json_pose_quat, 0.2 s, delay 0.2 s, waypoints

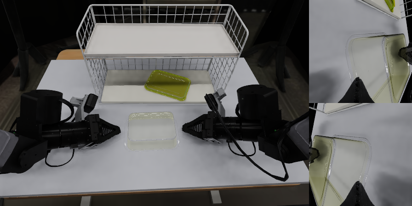R 236 -81 29, 33 80 -49, 22 -57 -79, 0. L 235 116 30, 35 -80 -49, -19 -58 79, 0. Camera -18 31 464, 62 -5 -78, -5 -100 2
{"right": {"position": [0.236, -0.081, 0.029], "rotation": [0.462, -0.864, -0.017, -0.202], "gripper": 0.000}, "left": {"position": [0.235, 0.116, 0.030], "rotation": [0.460, 0.864, -0.002, 0.206], "gripper": 0.000}}

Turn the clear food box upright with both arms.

{"right": {"position": [0.235, -0.076, 0.029], "rotation": [0.492, -0.853, 0.165, -0.062]}, "left": {"position": [0.233, 0.112, 0.029], "rotation": [0.490, 0.850, 0.183, 0.070]}}
